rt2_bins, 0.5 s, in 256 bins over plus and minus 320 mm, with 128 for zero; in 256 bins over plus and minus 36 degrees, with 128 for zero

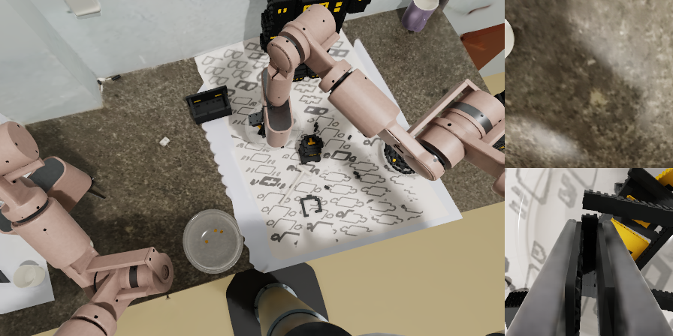R 519 -67 91, 3 -1 -100, 99 -15 3, 5. L 424 407 122, 0 -2 -100, 66 -75 1, 82. Camera 214 64 833, 29 -7 -96, -25 -97 0

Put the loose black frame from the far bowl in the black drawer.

0 129 129 133 129 127 127 255 128 128 128 128 128 128 1
